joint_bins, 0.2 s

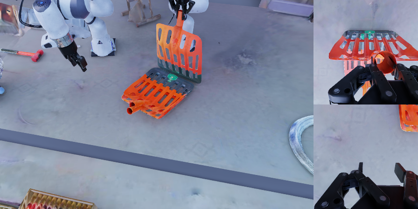R joints -7 1 2 -113 5 106 32, 524 -326 303, -13 10 -99, 63 77 0, 66. L joints -4 -36 -11 -127 -4 91 23, 337 193 444, -1 3 -100, 60 80 2, 29. Camera 1358 -15 1011, -63 5 -78, 8 100 0

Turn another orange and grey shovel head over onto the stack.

128 128 128 128 128 128 128 192 129 139 122 135 127 134 124 0
